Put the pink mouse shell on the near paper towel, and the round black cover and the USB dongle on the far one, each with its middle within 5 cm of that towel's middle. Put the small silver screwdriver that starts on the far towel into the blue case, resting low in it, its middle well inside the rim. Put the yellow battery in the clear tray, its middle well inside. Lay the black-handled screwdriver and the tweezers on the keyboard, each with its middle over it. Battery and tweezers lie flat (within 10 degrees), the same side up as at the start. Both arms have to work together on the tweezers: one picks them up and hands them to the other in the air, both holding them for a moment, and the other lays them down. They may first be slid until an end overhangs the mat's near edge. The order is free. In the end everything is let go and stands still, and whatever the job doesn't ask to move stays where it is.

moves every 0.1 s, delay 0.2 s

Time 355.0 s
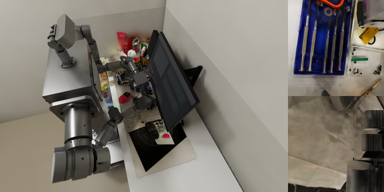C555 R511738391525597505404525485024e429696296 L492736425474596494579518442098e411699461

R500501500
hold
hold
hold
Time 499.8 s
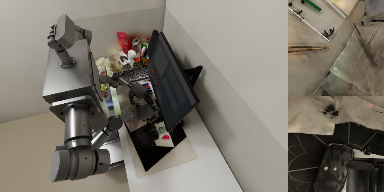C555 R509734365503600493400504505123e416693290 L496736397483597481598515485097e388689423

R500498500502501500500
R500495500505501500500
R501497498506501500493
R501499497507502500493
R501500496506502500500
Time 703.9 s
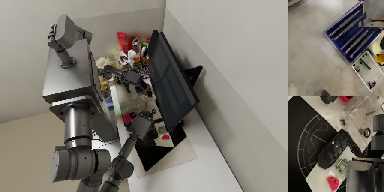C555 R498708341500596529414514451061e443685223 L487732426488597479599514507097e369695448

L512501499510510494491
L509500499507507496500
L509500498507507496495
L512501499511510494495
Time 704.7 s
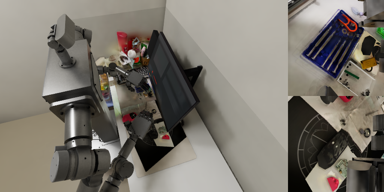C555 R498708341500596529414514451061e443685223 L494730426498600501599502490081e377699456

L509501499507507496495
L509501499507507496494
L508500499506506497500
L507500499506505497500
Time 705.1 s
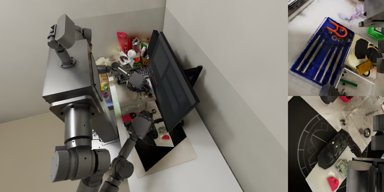C555 R498708341500596529414514451061e443685223 L498731426506599514597497477069e383700460

L506500499505505497494
L505501499505505497494
L505501500505504497500
L505500499504504498500
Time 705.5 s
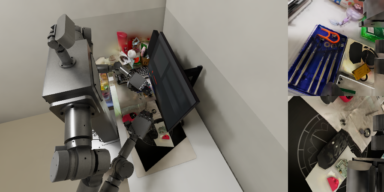C555 R498708341500596529414514451061e443685223 L501731425512597521595495469061e387700463

L504500499503504498500
L504500500503503498500
L503500500502502499500
L503500500502502499494
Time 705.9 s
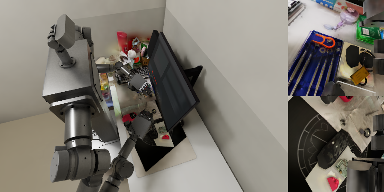C555 R498708341500596529414514451061e443685223 L503732425517595526593494463059e390700465

L503500500503502499494
L503500500502502499500
L503500500502502499500
L502500500502502499500
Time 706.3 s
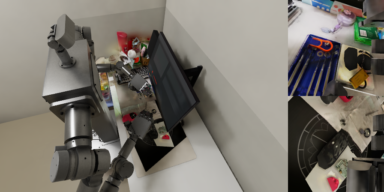C555 R498708341500596529414514451061e443685223 L504732425519594529592494460052e392700466

L502500499502502499500
L502501499502502499500
L503500500502502498500
L502500500502502499500
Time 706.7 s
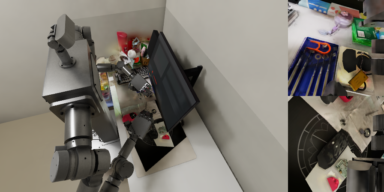C555 R498708341500596529414514451061e443685223 L505732425521593531590493458052e393700467

L502500500502502499500
L503500500502502499500
L502500499502502499500
L502500500
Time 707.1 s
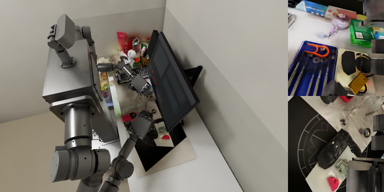C555 R498708341500596529414514451061e443685223 L506732425524592533589493455052e395700467

hold
hold
hold
hold
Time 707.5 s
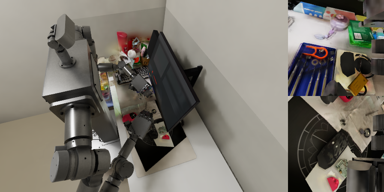C555 R498708341500596529414514451061e443685223 L506732424525591534588493453052e396700468

R499500506503500502507
R498499512506500503507
R498499514508501503505
R498499514508501504500
R499500509505500503500
R499500509505500502508
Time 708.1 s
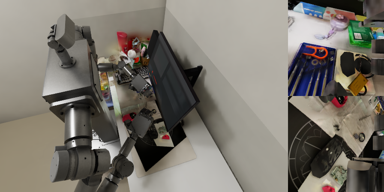C555 R497708345497593536413515452067e439688227 L506732424525591534588493453052e396700468

R499499513507501503508
R498499514508501504500
R498499514507501504500
R499499510505500502500
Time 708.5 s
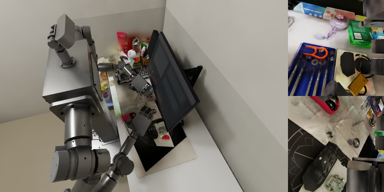C555 R496708351492589545412516455074e433691234 L506732424525591534588493453052e396700468

R499499510505500502509
R498500513507501503508
R498499514508501504500
R498499514508501504500e492505519
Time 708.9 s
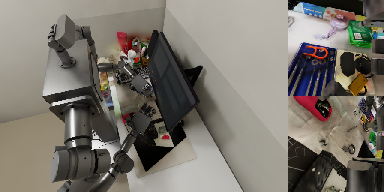C555 R496708355489585552412516456078e430693240 L506732424525591534588493453052e396700468

R499499509505500502500
R499499510505500503509
R498499513507501503509
R498499514508501504505
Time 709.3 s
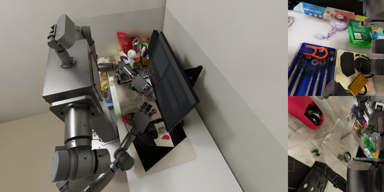C555 R495708361486578561410516459082e426695249 L506732424525591534588493453052e396700468

R499499514508501504500
R499499509505500502500
R499499509505500502508
R498500513506501503508e492500522
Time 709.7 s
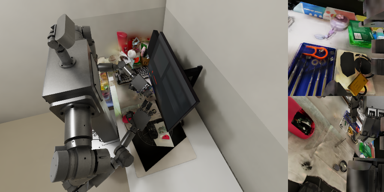C555 R494708366483570569409516461088e423696257 L506732424525591534588493453052e396700468

R498498514507501504500e492500525
R498499514508501504500
R499500510505500502500
R499499509505500502509
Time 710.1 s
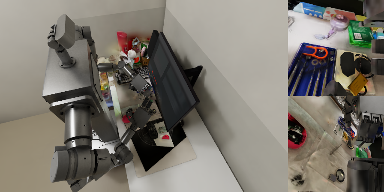C555 R493707371480562575408515463094e421697265 L506732424525591534588493453052e396700468

R499499510506501502509
R499499510506501503500
R499499510505500503500
R499499509504500502500
